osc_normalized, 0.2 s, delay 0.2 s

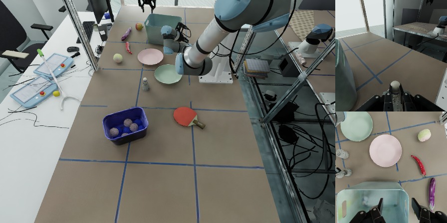R 558 -346 316, 0 -1 -100, 98 -19 0, 70. L 226 -240 139, -58 -57 -58, -70 71 0, 18. Camera 369 1119 988, 0 -58 -82, -100 -2 1

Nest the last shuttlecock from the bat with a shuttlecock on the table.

[0.000, 0.000, 0.000, 0.000, 0.000, 0.000, -0.60, -0.001, -0.002, -0.074, 0.000, 0.000, 0.000, 1.00]
